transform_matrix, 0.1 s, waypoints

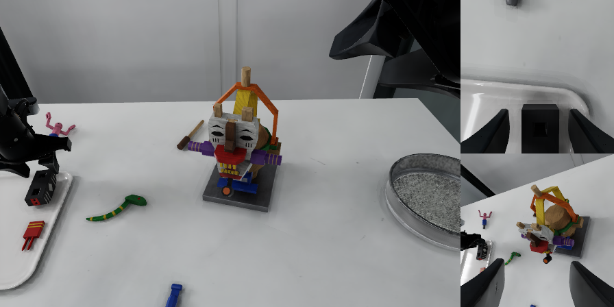R 258 -143 357, 73 38 -56, 6 -86 -50, 50. L 461 362 46, 28 5 -96, 18 -98 0, 48. Camera -2 -21 470, 76 1 -65, 0 -100 -1
right matrix: 0.678 0.063 0.732 0.258 -0.332 -0.862 0.383 -0.143 0.655 -0.503 -0.564 0.357; gripper: 0.050
left matrix: 0.943 0.179 0.281 0.461 0.173 -0.984 0.047 0.362 0.285 0.005 -0.958 0.046; gripper: 0.048

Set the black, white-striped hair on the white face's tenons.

right matrix: 0.676 0.060 0.735 0.259 -0.329 -0.867 0.374 -0.143 0.660 -0.495 -0.566 0.357
left matrix: 0.952 0.173 0.253 0.460 0.167 -0.985 0.044 0.360 0.257 0.000 -0.966 0.029; gripper: 0.049
